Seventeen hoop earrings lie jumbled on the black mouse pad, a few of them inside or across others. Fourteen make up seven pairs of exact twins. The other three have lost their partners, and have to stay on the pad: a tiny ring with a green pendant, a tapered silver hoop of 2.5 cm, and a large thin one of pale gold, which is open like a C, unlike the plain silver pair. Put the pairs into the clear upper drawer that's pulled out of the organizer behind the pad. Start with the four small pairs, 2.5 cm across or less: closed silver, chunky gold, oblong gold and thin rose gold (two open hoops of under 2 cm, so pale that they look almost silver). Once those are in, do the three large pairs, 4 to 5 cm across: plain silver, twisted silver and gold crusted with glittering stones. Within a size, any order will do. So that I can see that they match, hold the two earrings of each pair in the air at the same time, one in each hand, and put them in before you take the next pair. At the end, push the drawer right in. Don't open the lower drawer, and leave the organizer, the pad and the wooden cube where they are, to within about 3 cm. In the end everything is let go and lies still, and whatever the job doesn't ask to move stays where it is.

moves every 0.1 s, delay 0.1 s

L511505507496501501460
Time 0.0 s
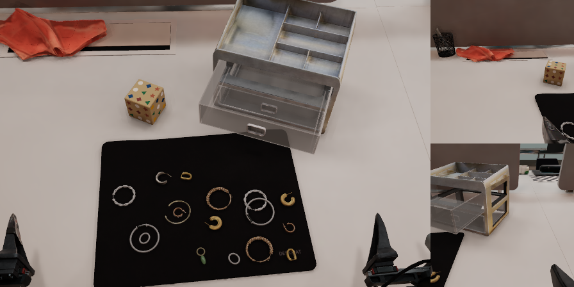C555 R567635317491504599600501509087 L420635314496504600600498504087

L523510513492503502460
R491508500493500499460 L526508517491502502460
R482516501486499498460 L525502518492501501475
R481517501483501498460 L525502518492501499488
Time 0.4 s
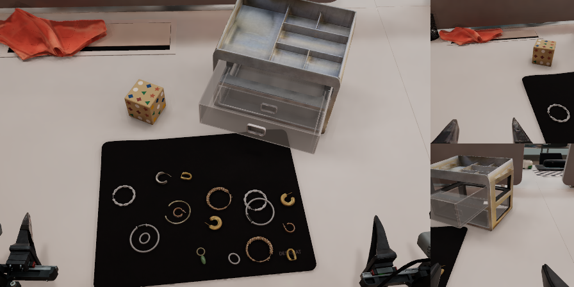C555 R564638317489511599599501511064 L429641318501519598600501498037

R483513501484502498470 L526504518491501499500
R485512501483502499483 L527506518490502499500
R485513501483502500494 L527507518489502499500
R484513501483502500500 L527508517488503500500
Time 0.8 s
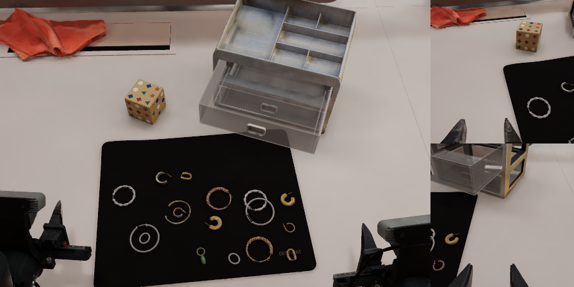C555 R556645317489535593599499513025 L439645325505534594600501494030

R484513500483501500500 L528510517487503501500
R485512500483501500500 L528512516486503501500
R484513500483501500500 L528513515485504501500
R483513500483501499500 L529514514485504501500
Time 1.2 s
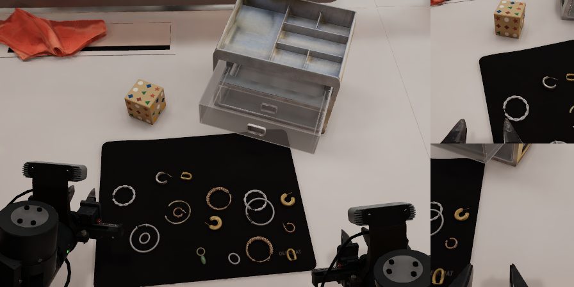C555 R550650317490556582599499513025 L450649332509550586599501489030

R482513499483501500500 L529514513485504502500
R482513499482500500500 L529514513485504502500
R481514499482500500500 L528514514484504503500
R481515498482500499500 L528514513484504503500
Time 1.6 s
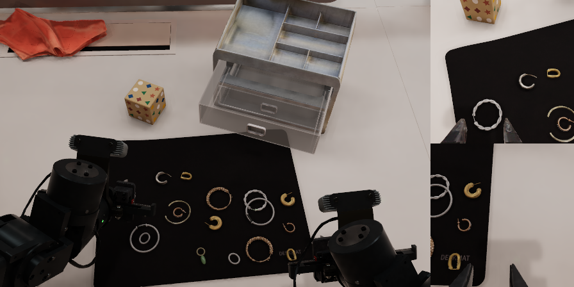C555 R543656317492574567599500513025 L461653339512566574599500483030

R480516498482500499500 L528514513485504503500
R479517497482500499500 L528514512486504503500
R477518497482499499500 L528514512486504504500
R486510497489500499500 L516509505491503503500
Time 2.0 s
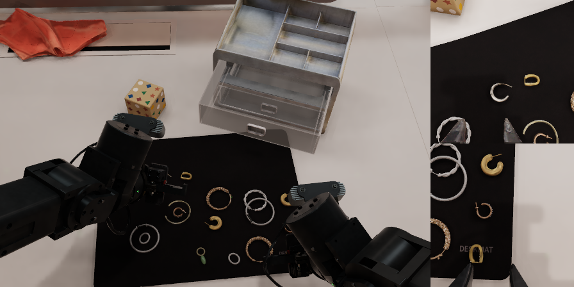C555 R535663317493588548599500513025 L472658346514579560598500478030

R495503498495500500500 L513508503492502502500
L515507506492502502500
L517508507492502502500
R501498500 L509506502494501502500
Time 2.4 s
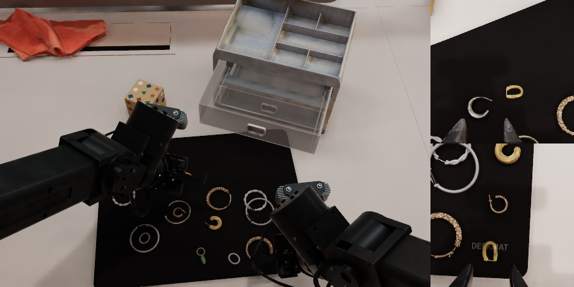C555 R532665316493591541599501514025 L478661350514585552597500475030

R501498500 L507504501495501502500
L508503503496501502500
L509503503496501501500
L507504501496501501500
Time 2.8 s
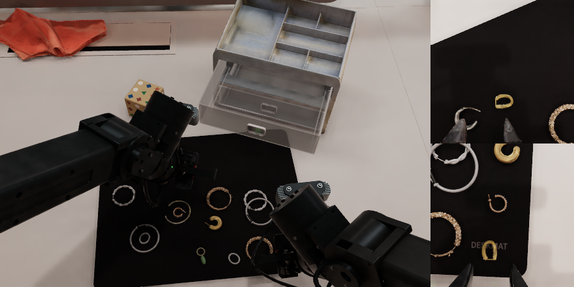C555 R532665316494591541599501514025 L482663352513588547596500473030

L506503501497501501500
L506502501497500501500
L507502501497500501500
L506502500497501501500
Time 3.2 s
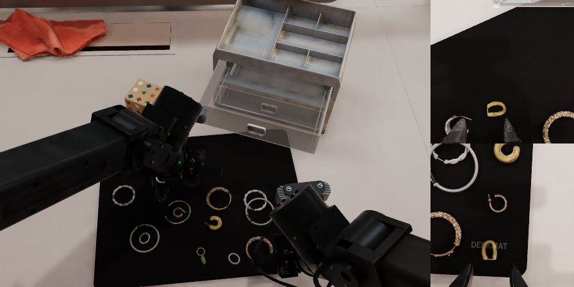C555 R532665316494591541599501514025 L484664353513589544596500472030

L503502499
hold
hold
hold
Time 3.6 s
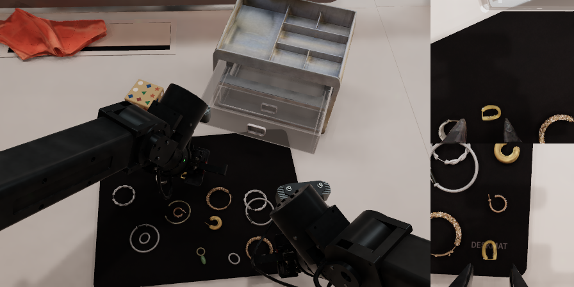C555 R532665316493591541599501514025 L485665354513590542596500472030

hold
R500510500500501499500 L501505499
R500520500 L503511500501500499500
R499525501 L503517501
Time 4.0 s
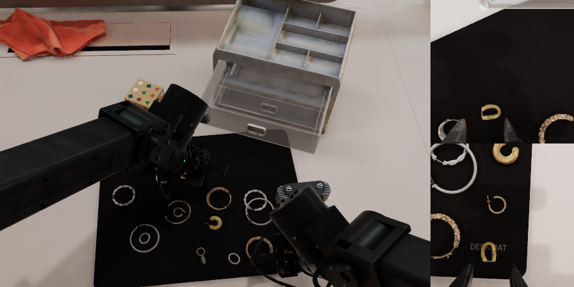C555 R533666316494591541599500513025 L486666353512590541596500472030

R497522502 L502519501
R497517503 L501517502
R498516501 L501514502
R500512498 L500510501
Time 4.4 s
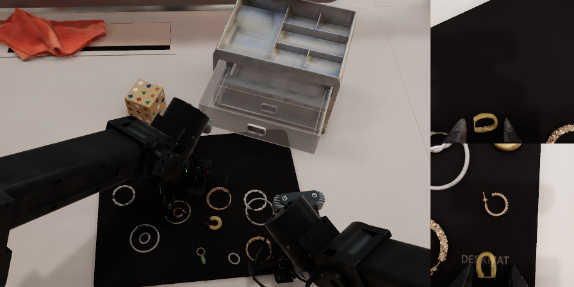C555 R532673317495591542599500513025 L486672353513590542596499472030

R501512494 L499506500
R502513491496500500489 L499504500500500500488
R503513489495500499489 L498504498499500500488
R502512489494499499488 L499503498499500500486
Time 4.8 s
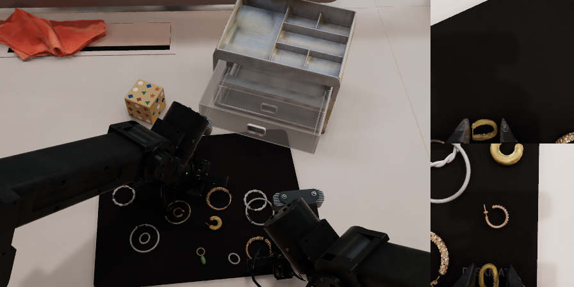C555 R532673319495588546599500512018 L486674354513589543596499472022

R502512489494499500493 L500502498499500500492
R501509489494499500495 L500499498499500500493
R500505490494498500495 L501496499499500500493
R500493490494498500500 L500484498499500500493
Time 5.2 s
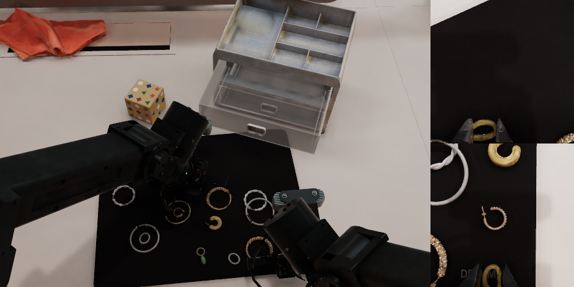C555 R532673319495589546599499511013 L486674354513590543596499472018

R501482490494499500504 L500473499
R501468494497500500500 L499462498
R500462496 L500455499
R500477496 L499471498
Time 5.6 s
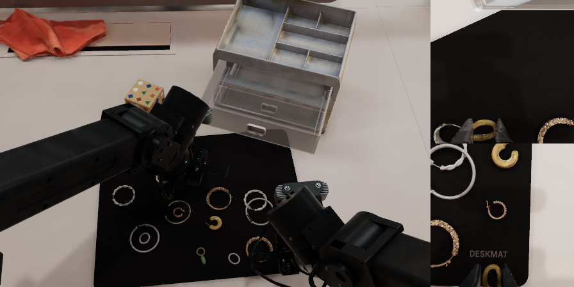C555 R532664318495590543599500512013 L486664354513590542596499472018

R500494495 L498489497
R500503495 L498499497
R499503498 L499499499
R499502498
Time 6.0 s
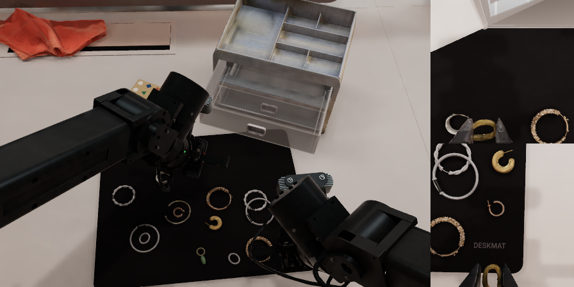C555 R532660317495591542599500512013 L486659354513590542596499472018

R499502498
R499502499
R499502499
hold
hold
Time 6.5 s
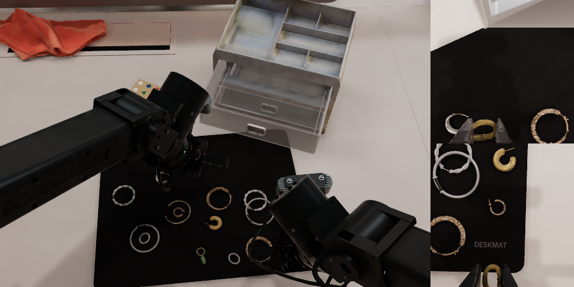C555 R532661317495591541599500512013 L486659353513590542596499472018

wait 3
L507487504502500500490
L514474508504501499490
L518468511506501498490
L518473511506501499490
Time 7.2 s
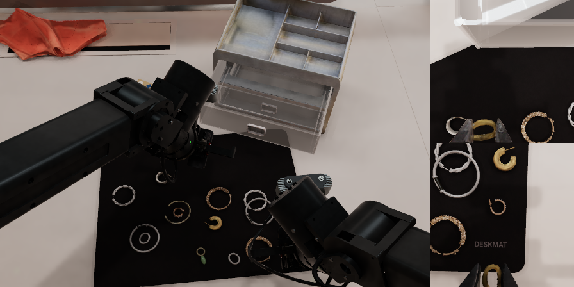C555 R532661317495591541599500512013 L490651355515588546596499471018

L518476512505500499490
L519477513505500499490
L520478516506500499490
L521480518506500499490
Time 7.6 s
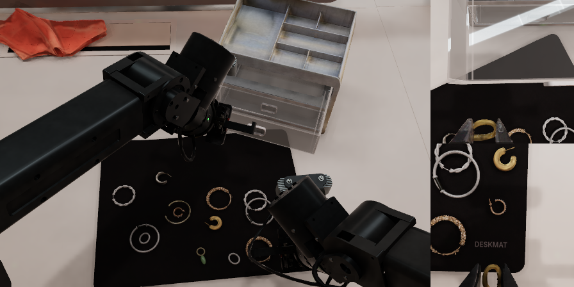C555 R532661317495591541599500512013 L498640361518583552595498470018

L514489512504500500490
L514493514504500500490
L519492520505500499490
L523497525506501498490
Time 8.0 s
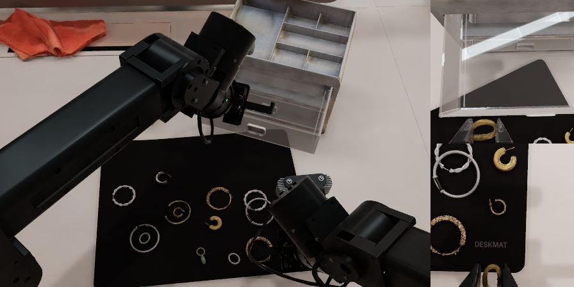C555 R532661317495591541599500512013 L504634367520579558595499470018

L523503526506501499490
L520512527506501499490
L518519526506501499490
L515521525506501499490
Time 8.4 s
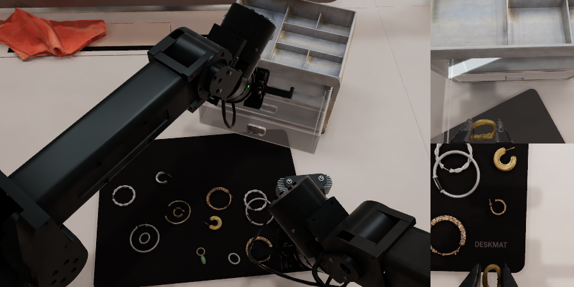C555 R532661317495591541599500512013 L512637376522575563595499468018

L513522525506500498490
R510492506 L509519520505500499490
R521485512499501499500 L506516517503500499490
R527479516499502499500 L504512515
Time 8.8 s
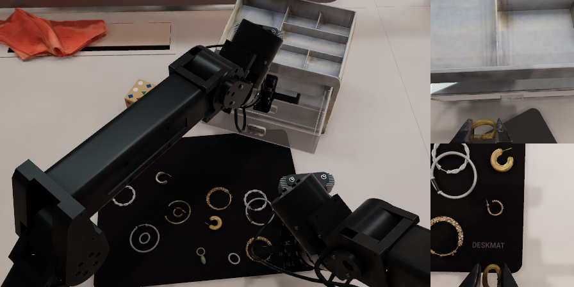C555 R534660318495591541599500511013 L517646383523572565595499468018

R526479516499502499500 L504511512
R525480517 L503508507502500500514
R524480518498501499500 L502504505501500500508
R521480520498501499500 L499490498
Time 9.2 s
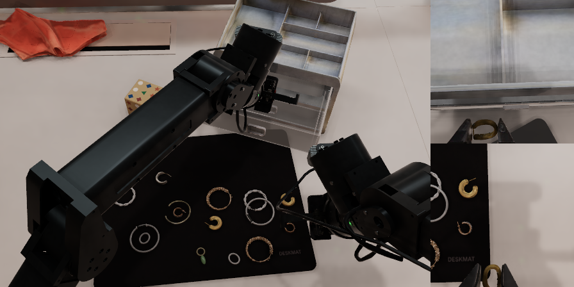C555 R544652326497592540600500507013 L517649386523571566595499468024

R519481521498501499500 L495481490
R515482522498501500500 L489474481500502500500
R512483523498502500500 L487467478501504499500
R507489515 L492474487502504499500
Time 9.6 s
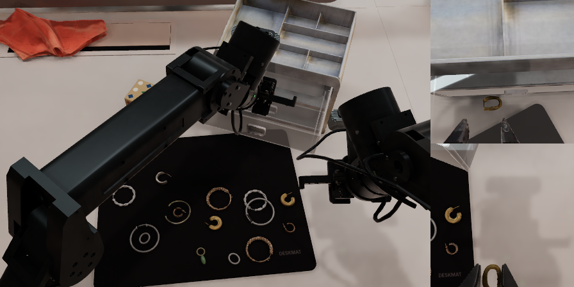C555 R550645336498592539600501503013 L514644380522573565594500467026

R504489517498501500500 L492482486500506500508
R502487524498502500500 L487489480498508501508
R498486531499503500500 L482490475497510501505
R495489530498503500500 L481488477498510501500
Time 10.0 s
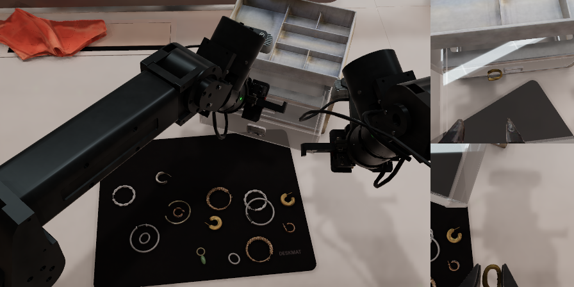C555 R550640345499593538600501500013 L509638372526575561592500460033

R491492529498503499500 L481494477498511501500
R489495529498503499500 L482501475497511502500
R486497528498503499500 L483505475497512502500
R484499527499504500500 L484507475497512502500
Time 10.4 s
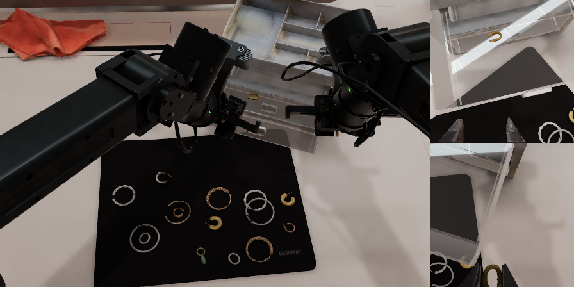C555 R546638358500593536600501497013 L501637361531579553586500449033

R483503526499504500500 L486511475498513502500
R483505525499504500500 L487514475498513502500
R485510524498504499500 L491517476498513503500
R485513523498503499500 L493518477498512503500
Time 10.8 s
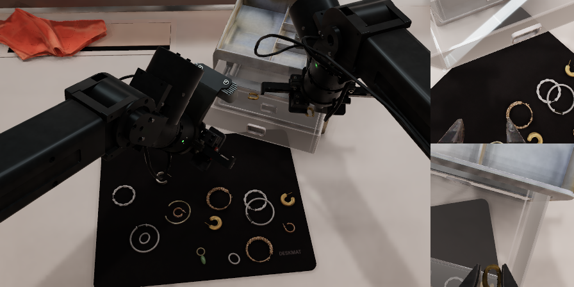C555 R538640369501594535600501493013 L495642350535583544578500437033

R488517520 L496521478498512503500
R491519517 L499523477498512502500
R495518513 L503524478498512502500
R498515511 L506525479498512502500
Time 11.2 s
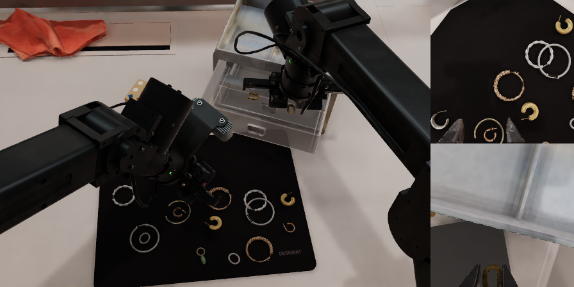C555 R533648376502595532600500492013 L492651340536587535569501427033

R499510508 L507523482498511502500
R500508505 L508520486499509501500
R501506503 L508518490499507501500
R502503503 L506513494499505500500
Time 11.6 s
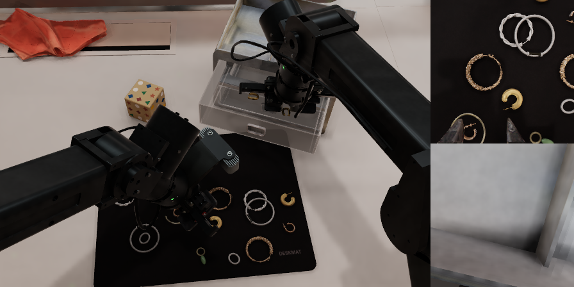C555 R532653378502595533600501492013 L493659334536589528560501420033

R502500502501501499514 L505511495499504500500
R502499501501501499509 L506510496500503500500
R502499501 L506511495500503500500
R502499500 L505511496499503500500
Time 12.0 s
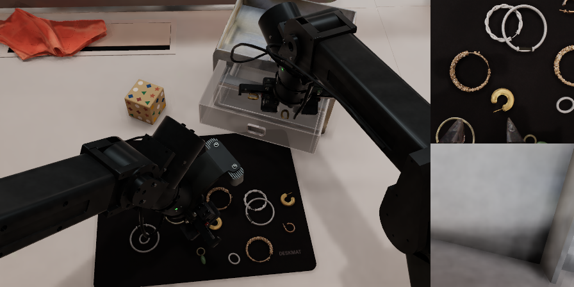C555 R532654379502594533600501491023 L495662331537589526557501418033

R502498500 L504510497499503501500
R501498500 L504509497499503500500
R501498501 L504509496500503500500
R501498500 L504509497
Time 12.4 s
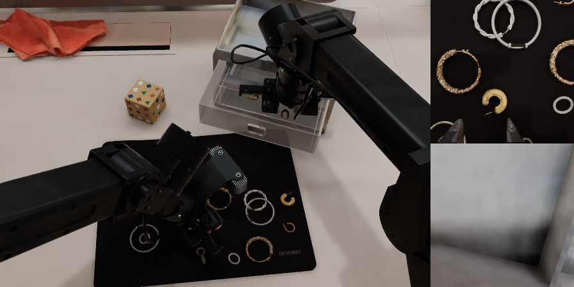C555 R532654379503594533600500491022 L496665330536590525555501416033

L504506498
L503504500
L502503501
L501503501
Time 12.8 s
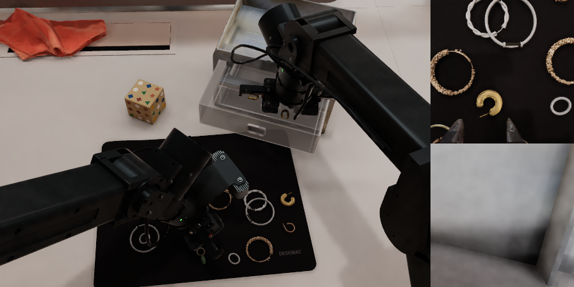C555 R532654379503594533600500491022 L496666329537590524554501416033

L501503500
L501503500
L501502500
hold
hold
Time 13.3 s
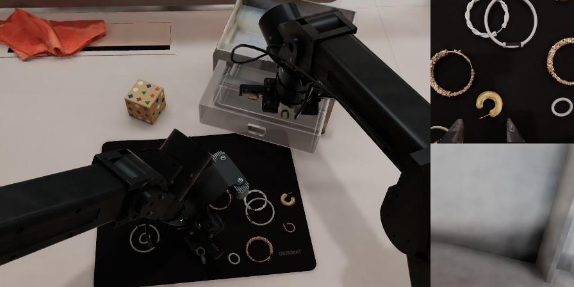C555 R532654379503594533600500491022 L496667329537590524554501416033

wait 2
R503487493 L505506502499501500500
R505474487 L508513504
R506469484 L510513504
R512474480501500500513 L507510503
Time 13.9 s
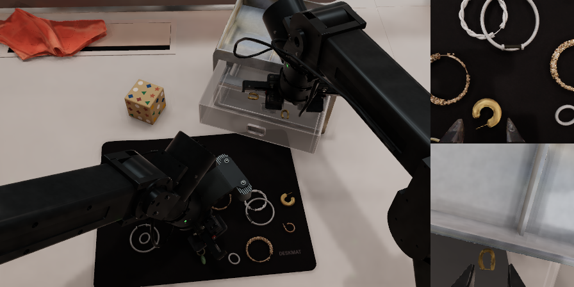C555 R533648376503594534600500491022 L498671330536590523553500415033

R518480475501499499513 L504509503
R513487485501499500507 L501506502
R513491488503499500500 L499505500
R517496482502499499500 L499503500
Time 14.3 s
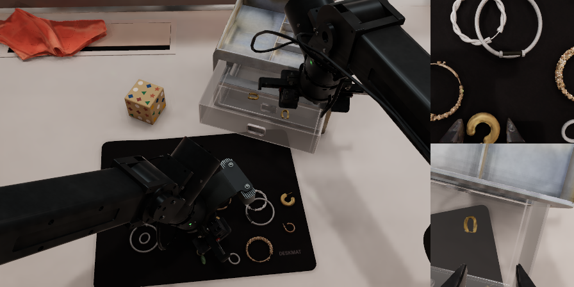C555 R539640369503593536600501491034 L499674330537590523552500415033

R521495476503498499500 L498504499500500500489
R522495478505498500500 L497504498499500501489
R520502477505498500500 L496503499500499501488
R517507476504498500500 L496503499499499502493
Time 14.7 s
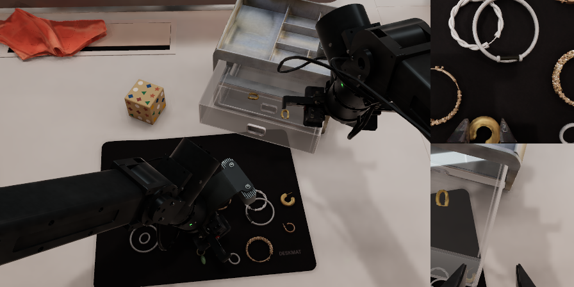C555 R548638359503592540600500492034 L500674330539589523552500414024

R509514476504498500500 L496499500499499502494
R503518476505498500500 L497496500499499502495
R493522479505498500500 L498484500500499502495
R486523484505498500500 L498472501500499501505
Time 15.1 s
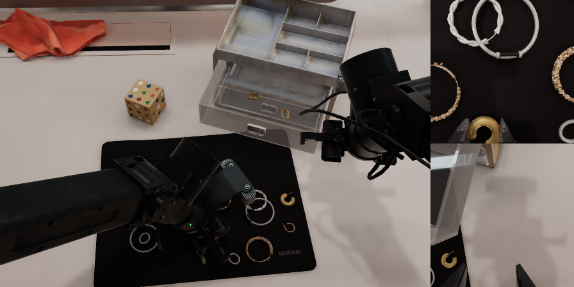C555 R552643348503590544600500493034 L499674330537590522552500415023

R481524489505498500500 L499461501
R480523492505499500500 L500457500
R485514497504500501500 L499470499
R487512498504501501500 L495473506501496499500
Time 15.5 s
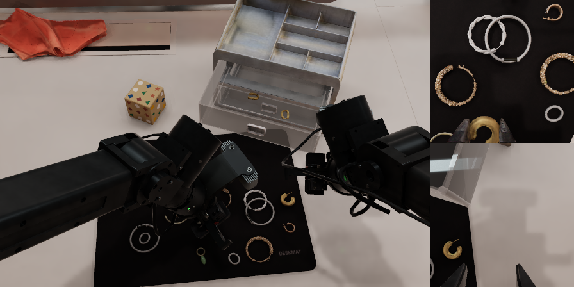C555 R546652342502587549600499497034 L499661331537590523552500415023

R486514498503501500500 L491471514502492497500
R483517496503500500500 L490464520503490495500
R482519497 L492464525503489495500
R481521497503500500500 L494468527503488495500
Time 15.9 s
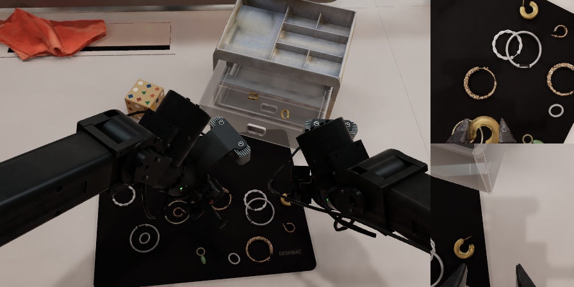C555 R541657340502585552600500497034 L497651336538588528559500419023

R484519498 L495474523503489496500
R485523499503500500500 L499479525503489496500
R485528499503500500500 L502480529503488496500
R489520499 L507480532504487496500
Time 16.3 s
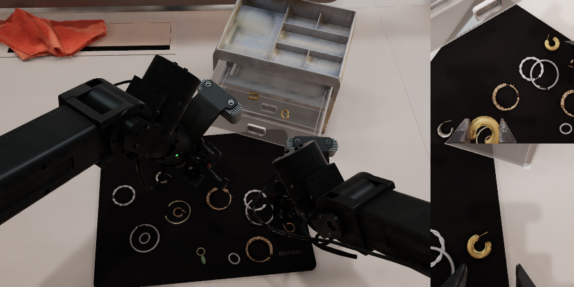C555 R535665339502583555600500498034 L496642345539585537569500428023

R495508502 L510481533504486496500
R499501503 L507489521503491497500
R500502501 L508492517503492497500
R500503500 L511492520503492497500
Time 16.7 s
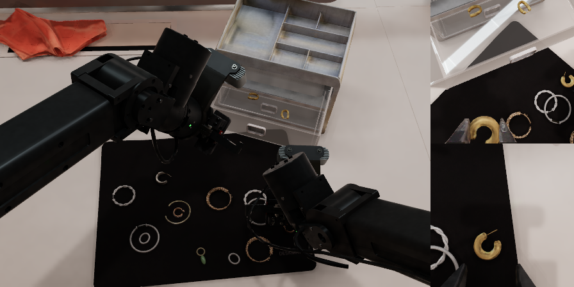C555 R533668338501583556600500498034 L499637355536582545578500438023

R500503500 L512491521504491497500
R500502500 L507493513503494498500
R499501500 L506494511502495498500
L507494512503495497500
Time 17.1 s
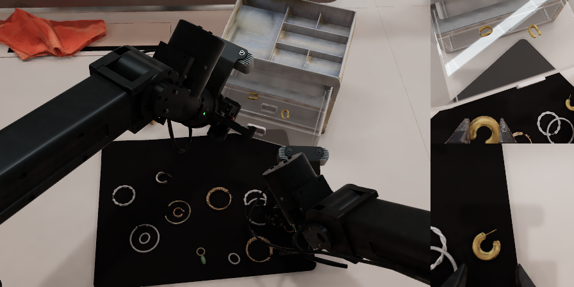C555 R533668338502583556600500497034 L502636361534580550583500444023

L506496511503495498500
L506495510503496498500
L506493510503496498500
L506493509503496498500
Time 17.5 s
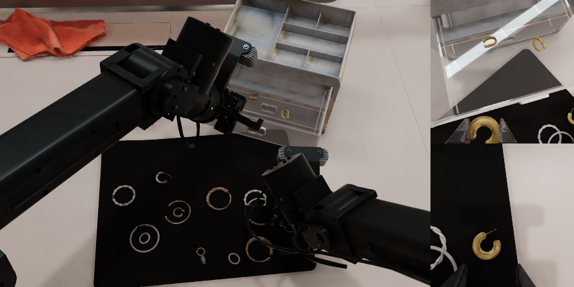C555 R533669338502583556600500497034 L504637365533578553585500447023

L506494509502496498500
L506494508502496498500
L503495505502497499500
L500495502
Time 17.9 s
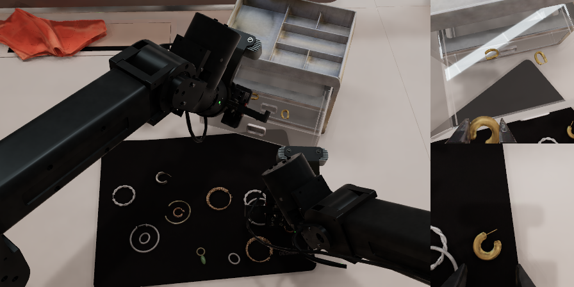C555 R533669338502583556600500498034 L506636367532577555587499450023

L500495502
L500495502
L500495502
L500495502
L500496501
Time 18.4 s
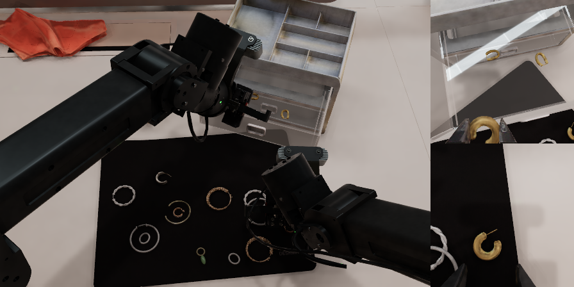C555 R533669338502583556600500498034 L506636367532577556587499451023

L500497501
L500498501
hold
hold
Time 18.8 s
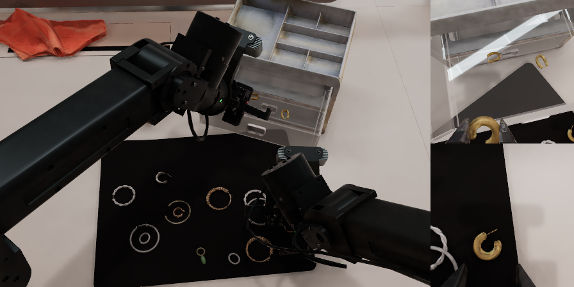C555 R533669338502583556600500498034 L506635368532576556587500451023

hold
R500509508
R500517516
R500518512
R498514505
R499511499
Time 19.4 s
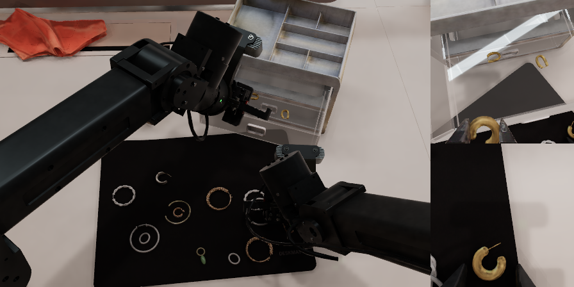C555 R533673343502582557600500496034 L506635368532576556587500451023

R501511495
R501512492496498500489
R501513490496498500489
R500512490495498500488
